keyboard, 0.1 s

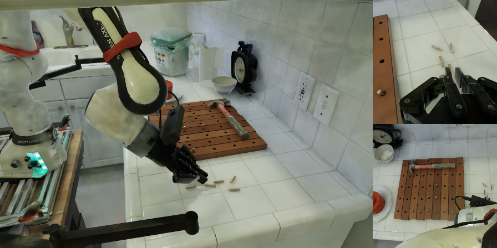R 43 467 493, 78 63 -4, -7 2 -100, 15. Camera 500, 0 52 86, 100 0 0

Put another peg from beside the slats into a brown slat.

> x1
